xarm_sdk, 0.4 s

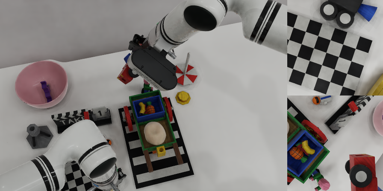R 524 -30 203, 40 22 -89, 61 66 44, 30. L 269 115 17, 0 0 -100, 42 -91 0, 18. Camera 111 68 804, 45 -11 -89, -25 -97 0
right.set_servo_cartesian([524.3, -29.6, 203.1, 153.5, 7.6, 133.6])
right.set_gripper_position(424)
left.set_servo_cartesian([269.3, 114.6, 17.2, -179.9, -0.3, 25.0])
left.set_gripper_position(250)

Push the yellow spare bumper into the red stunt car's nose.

right.set_servo_cartesian([524.4, -29.7, 203.2, 153.6, 7.6, 133.6])
right.set_gripper_position(0)
left.set_servo_cartesian([268.1, 115.9, 16.4, -179.8, -0.2, 25.0])
left.set_gripper_position(0)
